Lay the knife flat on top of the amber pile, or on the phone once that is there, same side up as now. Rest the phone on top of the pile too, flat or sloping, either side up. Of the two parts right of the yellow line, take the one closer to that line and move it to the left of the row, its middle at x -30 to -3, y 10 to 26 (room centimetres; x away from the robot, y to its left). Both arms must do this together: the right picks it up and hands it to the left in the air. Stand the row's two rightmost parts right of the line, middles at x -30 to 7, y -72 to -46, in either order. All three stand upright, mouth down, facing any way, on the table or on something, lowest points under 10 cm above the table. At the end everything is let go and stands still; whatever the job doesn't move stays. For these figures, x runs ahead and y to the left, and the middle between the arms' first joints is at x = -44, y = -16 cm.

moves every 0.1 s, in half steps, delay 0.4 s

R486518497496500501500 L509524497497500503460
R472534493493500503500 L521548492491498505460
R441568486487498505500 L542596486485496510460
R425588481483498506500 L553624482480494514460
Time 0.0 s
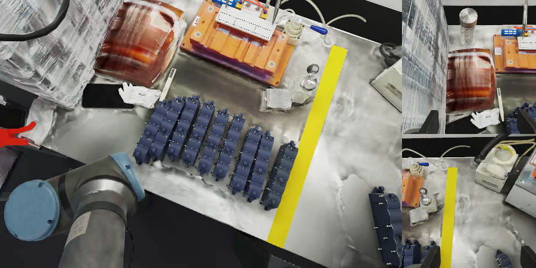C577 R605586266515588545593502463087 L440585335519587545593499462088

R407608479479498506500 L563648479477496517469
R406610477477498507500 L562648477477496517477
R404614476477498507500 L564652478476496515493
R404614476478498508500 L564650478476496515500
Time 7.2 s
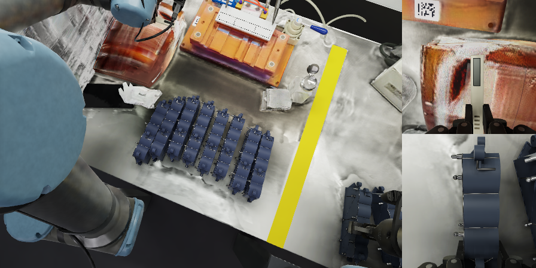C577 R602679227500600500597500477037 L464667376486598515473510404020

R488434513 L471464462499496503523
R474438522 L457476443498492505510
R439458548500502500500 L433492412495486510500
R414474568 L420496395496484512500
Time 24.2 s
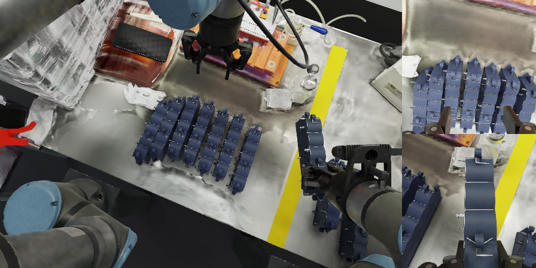C577 R562648267499591542600500503035 L506639317495598479598500479062

R377508589500502500490
R383508582
R415504559 L524504502500486500500
R441504541 L549508501500472500500
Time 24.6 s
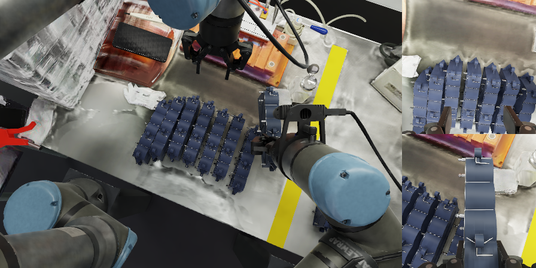C577 R539649284500591542600499501035 L506639317495598479598500479062

R475500518 L563520502500466500500
R486500509 L556530501500468500500
L535542502500482500500
L519548499500492500500
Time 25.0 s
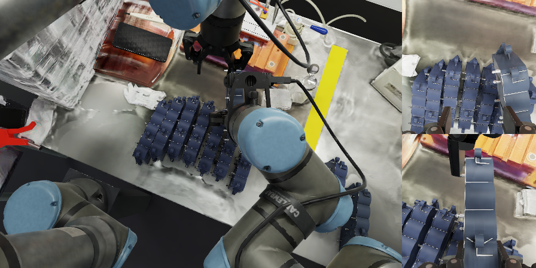C577 R520650298500591542600499501035 L508639317496598479599500483062

L504546499
L502540499
L501522502
L500512500
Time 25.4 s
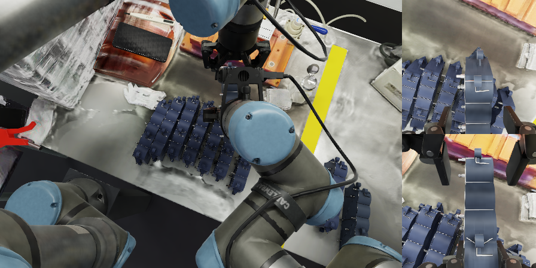C577 R518650299500591542600499501035 L517644317500598479600500500062

hold
hold
hold
hold
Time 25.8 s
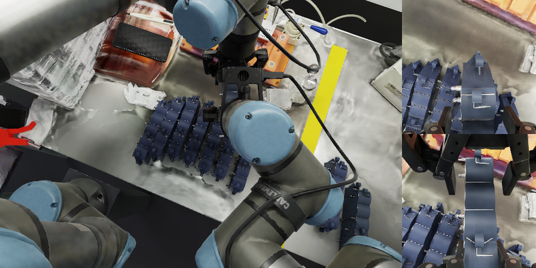C577 R518650299500591542600499501035 L518650317500598479600500500062

L501500502500500500460
L500500500500500500460
L500500500500500500460
L500500500500500500460
L500500500500500500465
L500500500500500500465
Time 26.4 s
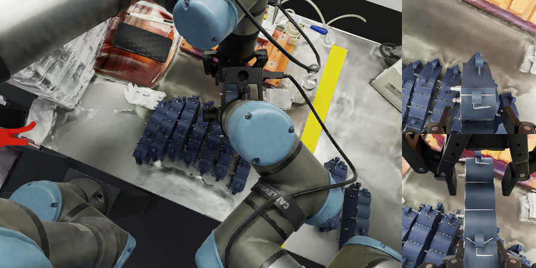C577 R518650299500591542600499501035 L518650317500598479600500500052

L500500500500500500465
hold
R500500500500502500536
R500500500500502500536
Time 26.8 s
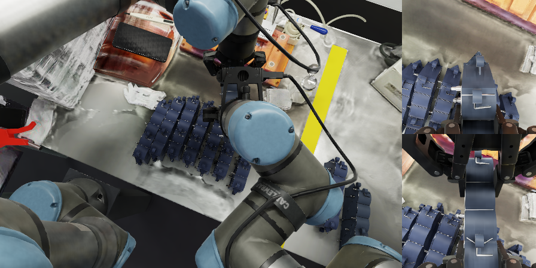C577 R518650299500591542600499501035 L518650317499598479600501500035

R500476489500502500536
R502454476500500500528
R516430462501500502515
R532424454
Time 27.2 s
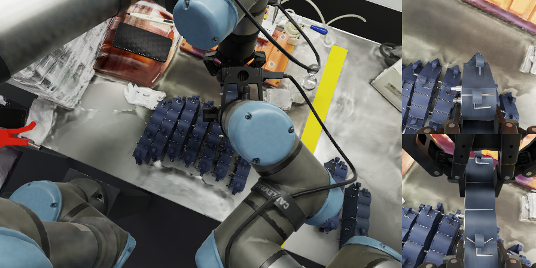C577 R518650299500591542600500500039 L518650317499598479600501500035

R567430445 L477502496
R589442441 L455502493
R584464451 L408504487
R561476464 L379506483
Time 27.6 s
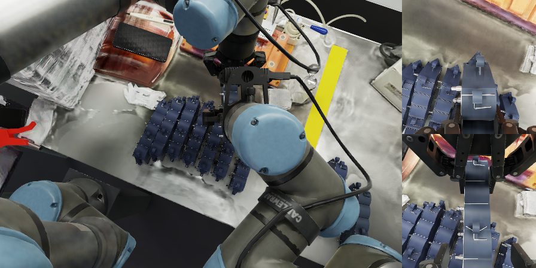C577 R519642295500591542600500500070 L518650317499598479600500500035

R528490483 L353510478502502499490
R514498493 L351508479
R504504499 L349508478500504500490
R504502499 L349508478
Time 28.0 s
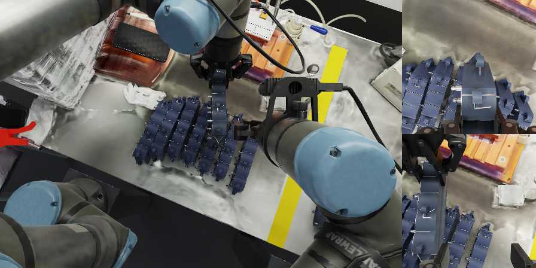C577 R532632286500591542600500500070 L507651315499598479600501500035

R504502499 L348510476
L348510476
L348510476500502500490
L350510475
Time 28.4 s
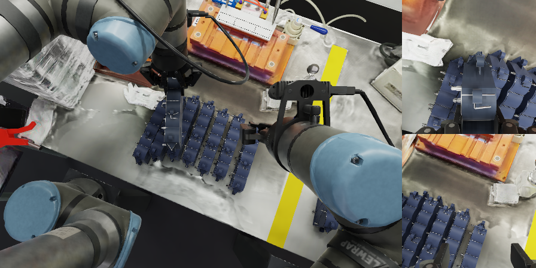C577 R535631284500591542600500500070 L480653311499598479600500498035

L373522479
L397536483
L439570491
L464592494
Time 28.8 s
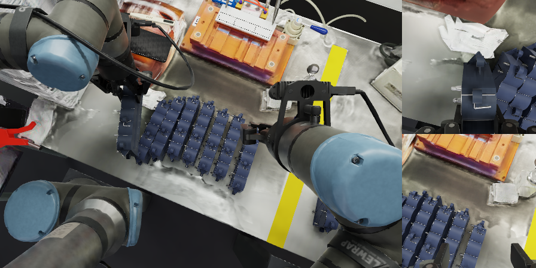C577 R535631284500591542600500500070 L452655307499598479600500497035

L489594498
L493578498
L499550498
L499534498
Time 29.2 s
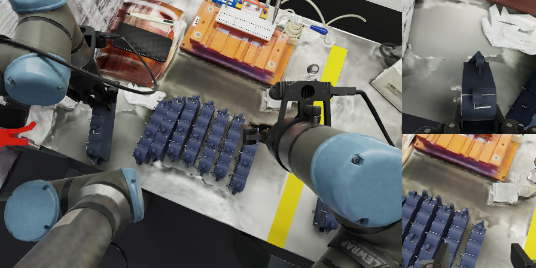C577 R535631284500591542600500500070 L435664304499598479600500497035

L500514500
L498508501
hold
hold
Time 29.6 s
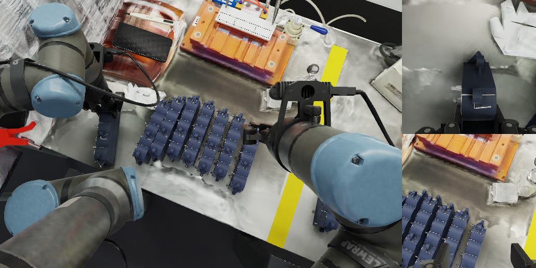C577 R535631284500591542600500500070 L434677304499598479600500497035

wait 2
L500500500500502500521
L500500500500502500521
L500500500500502500521
L500500500500500500514
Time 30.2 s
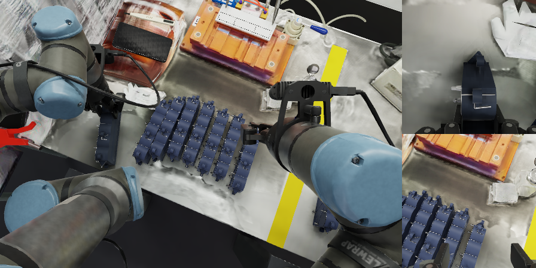C577 R535631284500591542600500500070 L434678304499598479600500497035

L500472500
L500444500
L513400495
L528380490
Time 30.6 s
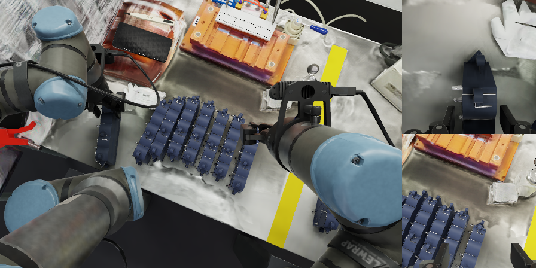C577 R535631284500591542600500500070 L434678304499598479600500496055

L534394487
L530428489
L517470494
L508486499
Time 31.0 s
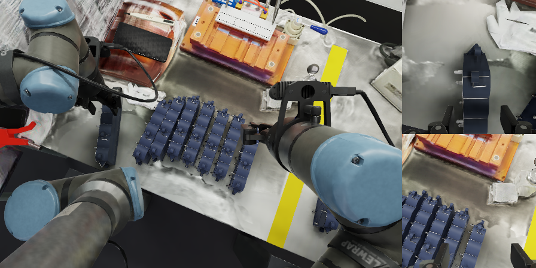C577 R535631284500591542600500500070 L435667303499598479600500496056

hold
hold
hold
hold
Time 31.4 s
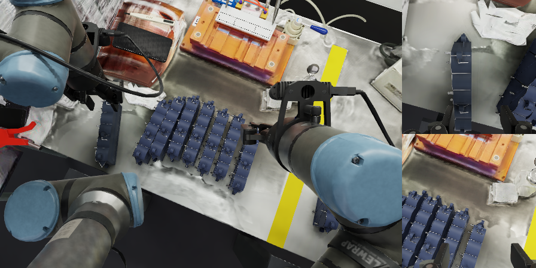C577 R535631284500591542600500500070 L440654301499598479600500496056

hold
hold
hold
hold
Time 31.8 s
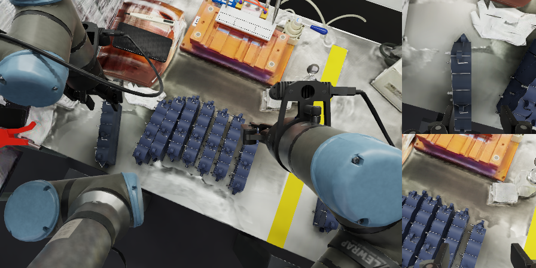C577 R535631284500591542600500500070 L440654301499598479600500496056

hold
hold
hold
hold
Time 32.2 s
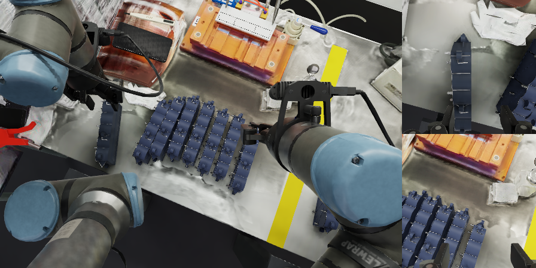C577 R535631284500591542600500500070 L440654301499598479600500496056

done
